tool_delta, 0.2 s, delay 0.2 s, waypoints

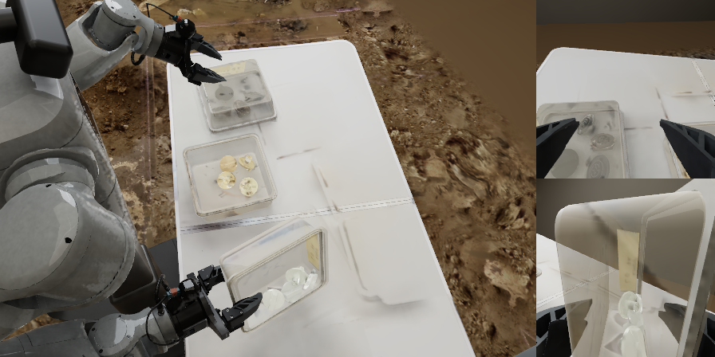R -38 823 279, 85 14 50, 52 -26 -81, 67. L -120 767 800, 80 59 11, 17 -5 -98, 79. Camera 976, 0 85 53, 100 0 0

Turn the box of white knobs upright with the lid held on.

R471493437500504429459
